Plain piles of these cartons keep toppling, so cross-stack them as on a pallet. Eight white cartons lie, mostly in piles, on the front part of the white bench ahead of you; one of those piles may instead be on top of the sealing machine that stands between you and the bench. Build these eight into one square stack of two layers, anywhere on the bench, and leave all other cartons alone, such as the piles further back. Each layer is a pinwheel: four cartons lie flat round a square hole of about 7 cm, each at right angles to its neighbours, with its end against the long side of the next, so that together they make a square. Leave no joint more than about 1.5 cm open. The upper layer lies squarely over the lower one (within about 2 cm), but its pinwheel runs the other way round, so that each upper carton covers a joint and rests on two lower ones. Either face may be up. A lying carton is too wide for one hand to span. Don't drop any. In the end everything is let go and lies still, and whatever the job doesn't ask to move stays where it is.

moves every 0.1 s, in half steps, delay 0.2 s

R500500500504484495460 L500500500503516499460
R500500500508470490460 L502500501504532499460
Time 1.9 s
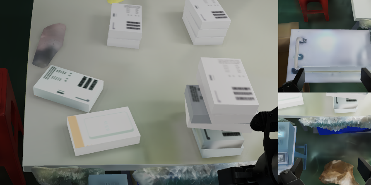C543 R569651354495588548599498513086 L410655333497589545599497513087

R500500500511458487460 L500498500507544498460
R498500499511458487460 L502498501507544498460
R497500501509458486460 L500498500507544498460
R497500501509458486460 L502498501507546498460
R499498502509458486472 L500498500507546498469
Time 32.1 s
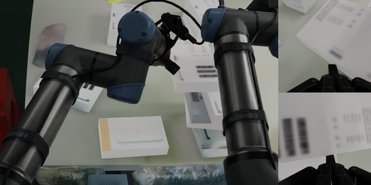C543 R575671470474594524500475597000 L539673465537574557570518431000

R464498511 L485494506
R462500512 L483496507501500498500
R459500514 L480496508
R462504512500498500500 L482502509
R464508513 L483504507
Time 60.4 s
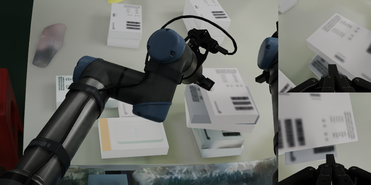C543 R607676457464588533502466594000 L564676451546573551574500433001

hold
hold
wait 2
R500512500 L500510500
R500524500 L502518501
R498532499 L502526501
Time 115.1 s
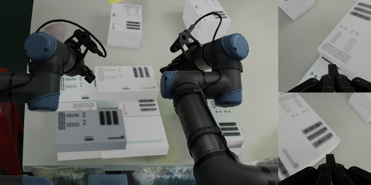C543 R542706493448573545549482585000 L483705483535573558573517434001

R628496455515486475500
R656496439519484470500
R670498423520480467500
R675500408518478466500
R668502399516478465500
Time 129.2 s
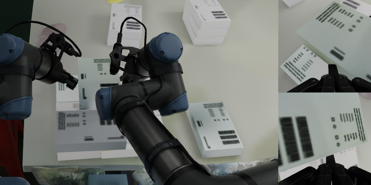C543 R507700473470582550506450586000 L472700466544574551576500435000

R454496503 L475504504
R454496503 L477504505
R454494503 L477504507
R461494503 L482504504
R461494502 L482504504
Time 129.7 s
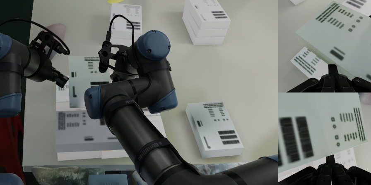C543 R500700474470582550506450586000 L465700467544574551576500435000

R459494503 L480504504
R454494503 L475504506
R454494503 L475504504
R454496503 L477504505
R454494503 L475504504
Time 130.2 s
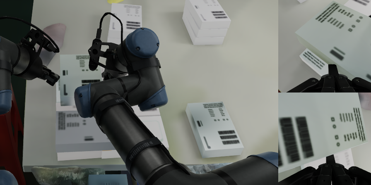C543 R493700475470582550506450586000 L458700468544574551576500435000

R454496503 L477504507
R461494502 L482504504
R461496502 L484504505501500498500
R461494502 L482504504
R459502503 L479510505
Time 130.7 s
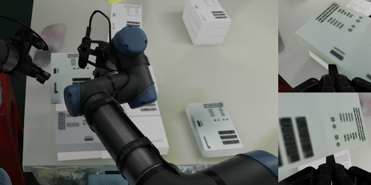C543 R487700476470582550506450586000 L452700469544573551576500435000

R461508502 L482518504
R470518500 L490528503
R477522500 L497532501
R482526498 L502536501
R480528497 L502538501
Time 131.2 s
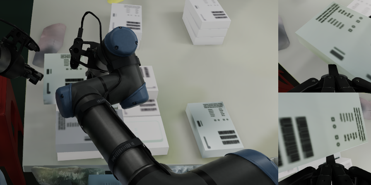C543 R482703477470581550506450586000 L447703470544573552576500435000

R482524496 L502534501
R483524494 L503534497
R486524491 L507534492
R488526485 L508534488
R489524482 L510532484
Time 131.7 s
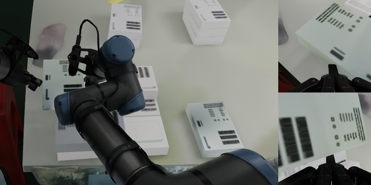C543 R481710477470582550506450586000 L446710470544573552576500435000

R488518485 L510528489
R488506492 L508520494
R496500501 L500512500
R506502502 L492514497
R506486502 L492510499
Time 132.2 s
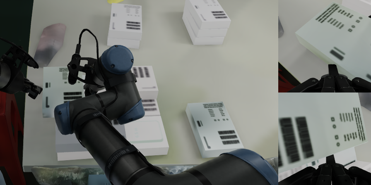C543 R481715475470582550506450586000 L446715468544573552576500435000

R506474502 L496508499
R502464501 L500506500
R499454502 L500506500
R499460502 L500506500
R499466502 L512506502
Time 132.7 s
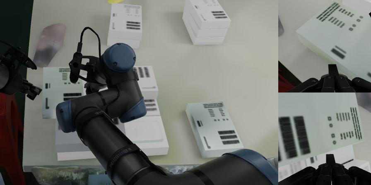C543 R482712475470582549505450586000 L445715468545573552576500435001

R499472502 L524504504
R499474502 L534502505
R499474502 L536502506
R499474502 L534502505
R500474500 L536502506
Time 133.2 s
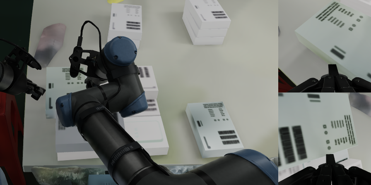C543 R482708475470582549505450586000 L449716469545573552576500435001

R500476500 L532502505
R500482500 L526502505
R499486502 L518502502
R499488502 L506498502
R499488502 L494492498
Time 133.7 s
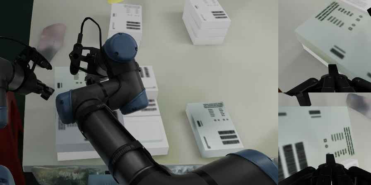C543 R482706475470582549505450586000 L455716469545573552576500435001

R499482502 L492480499
R499476502 L492470499
R500472500 L498462499
R500474500 L498462499
R500474500 L498462499
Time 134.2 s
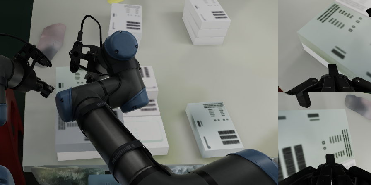C543 R482703475470582549505450586000 L455712469545573551576499435001

R497474501 L497460501
R498472499 L498460499
R497474501 L498464499
R500476500 L498466499
R499476502 L497464501
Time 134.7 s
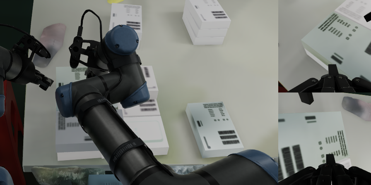C543 R482698475469581549505450586000 L454704469545573551576499435001

R500476500 L497462501
R497472501 L498460499
R500472500 L498462499
R500472500 L498460499
R500474500 L498462499
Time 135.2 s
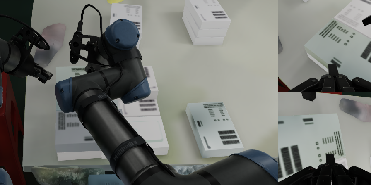C543 R482695475470582549505450586000 L454698469545573551576499435001

R500476500 L498464499
R499482502 L498478499
R500488500 L500488500
R499492502 L500494500
L500494500
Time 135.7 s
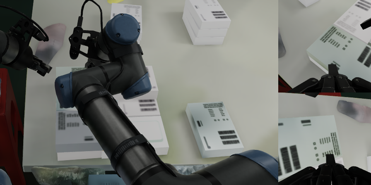C543 R482691475469581549505450586000 L454692469545573551576500435001

R500496500 L500496500
hold
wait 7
R520506503497498501500
R578526512489500501500
R664552522478502501500
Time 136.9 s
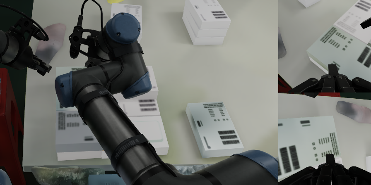C543 R482691475469581549505450586000 L454692469545573552576500435001

R745578521469506504500
R800590506463508510500
R704562496474506508500
R722560481472508514500
R748556461470510519500
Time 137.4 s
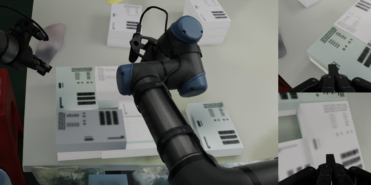C543 R533705478466588532511470595000 L454692469545573552576500435001

R724550465475510519500
R704538449478512522500
R706534437480514527500
R758536415478520535500
R694522427486516529500
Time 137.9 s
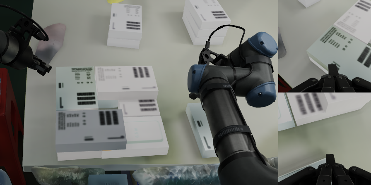C543 R580714468454587519522490597000 L454692469545573552576500435001

R619512450492510518500
R553510476495504509500
R512506496
R499506502
R500506500
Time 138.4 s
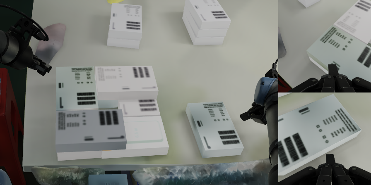C543 R607716457444581517530500595000 L454692469545573552576500435001

R500506500
R500506500
hold
hold
L525506502499502504500
L591526506500506513500
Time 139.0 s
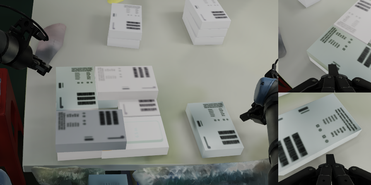C543 R607717457444581517530501595000 L454692469545573551576500434001

L687552509500514525500
L774578501502520537500
L698556496502516526500
L725558478507516530500
L762560457510520533500
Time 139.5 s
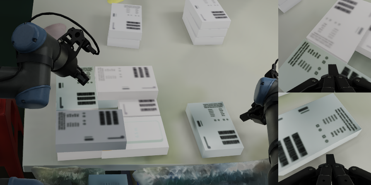C543 R607717457444581517530501595000 L493702469536580548567514427001

L738552459509516529500
L721544443511516525500
L717538429515514524500
L696534434512514521500
L642524443509508516500
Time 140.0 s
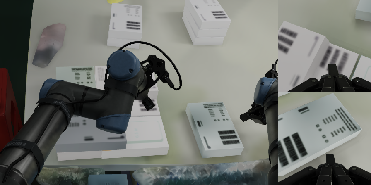C543 R607717457444581517530501595000 L543711459525582552553533422001

L590518461505506510500
L576516465506506508500
L518508491
L500506500
hold
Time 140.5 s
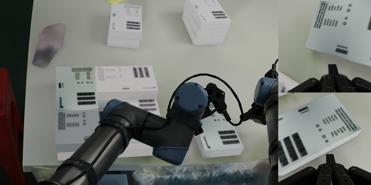C543 R607717457444581517530501595000 L564715450521581555546541422001

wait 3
R498510499 L502514501
R498520499 L503526499
R496528499 L503536499
R496526499 L503534497
R494520500 L504524499
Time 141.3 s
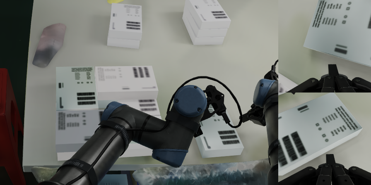C543 R607719457444581517530501595000 L564717450521581555546541422001

R494514500 L504516499
R494512500 L506514500
R494512498 L507512498
R492512497 L509512499
R492512497 L508510501
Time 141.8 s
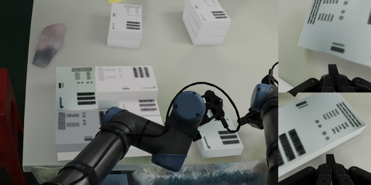C543 R606722457444581517530501595000 L565721450521581555546541421001

R490514499 L510514501
R487516500 L513514500
R486516497 L513512500
R484508497 L515506499
R484502497 L518500498
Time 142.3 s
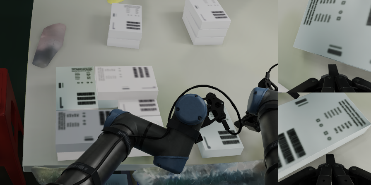C543 R604726457444581517530501595000 L566724450521581555546541421001

R485496499 L516500495
R489490501 L512498496
R489486501 L513494494
R489474501 L513482494
R491464501 L513470494
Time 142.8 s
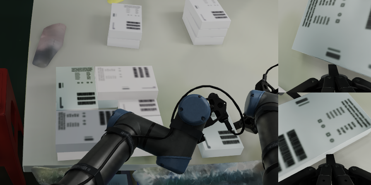C543 R603727457444581517530501595000 L567724451520581555546542422001

R490458503 L513460494
R490460503 L512458496
R489472501 L512470496
R489484501 L512482496
R489492501 L510490495
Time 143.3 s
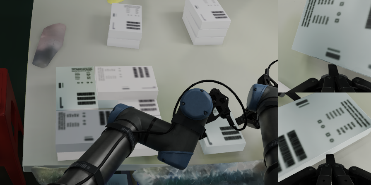C543 R603720457444581517530501595000 L568718451520581555546541422001

R489494501 L512490496
R489494501 L512490496
R489494501 L512492496
R489494501 L511492493
R489494501 L511492493
R489494501 L512492496
R491494501 L512492496
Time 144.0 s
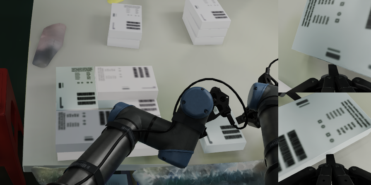C543 R603720457444581517530501595000 L567718451520581555546541422001

R491494501 L512492496
R489494501 L513498494
R489494501 L512496496
R489494501 L512496496
R479490499 L500492494
R469486498 L490488492
R459482496 L480484491
R459482496 L479478493
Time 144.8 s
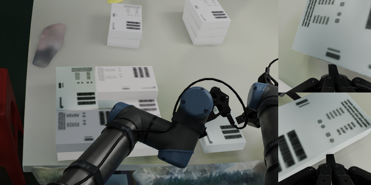C543 R602720456444581517531501595000 L566718450520581555546541422001

R459482496 L479480493
R459482496 L479478495
R459482496 L479478495
R463484496 L483482494
R465484497 L483482494
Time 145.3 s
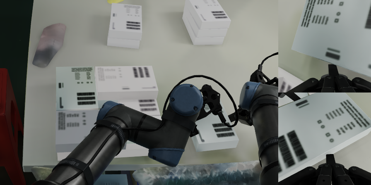C543 R595717456444581517531501595000 L559715450520581555546541422001

R463484496 L483482494
R459482496502500501500 L479480495
R459482496 L479480495
R457482496 L479480495
R459482496 L479480493
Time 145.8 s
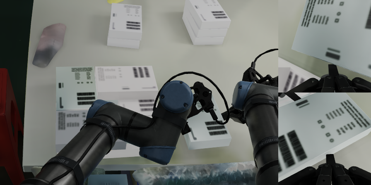C543 R588714455444581518531500595000 L553713449520581555546541422001

R460482495 L479480493
R465484497 L486482493
R463486496 L483484494
R461488495 L481484493
R458488494 L477484494
